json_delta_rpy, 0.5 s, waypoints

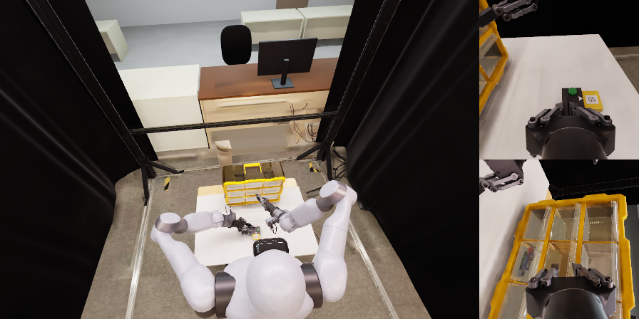R 558 -64 196, 82 46 -34, 29 17 94, 27. L 408 -16 47, -2 -77 -64, -100 2 0, 13. Camera -80 74 1383, 63 -3 -78, -9 -100 -3

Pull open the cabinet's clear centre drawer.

{"right": {"position": {"x": 9.0, "y": 0.0, "z": 2.7}, "rotation": {"roll": 0.3, "pitch": 0.5, "yaw": 0.2}}, "left": {"position": {"x": -0.3, "y": 0.9, "z": -0.9}, "rotation": {"roll": 0.2, "pitch": 0.3, "yaw": -0.2}, "grip": 0.02}}
